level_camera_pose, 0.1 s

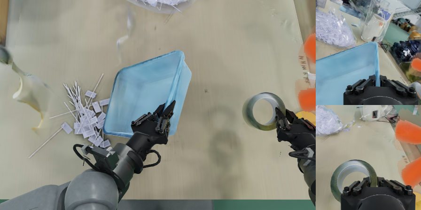R 330 676 154, 0 68 73, 100 0 0, 19. L 30 605 156, 52 39 76, 82 -48 -31, 11. Camera 853, -1 97 24, 100 1 0
R583669289500568573600500500019 L508651289552539576582452469011

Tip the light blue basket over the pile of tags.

R583669288500568573600500500000 L516655289550543575585463464000
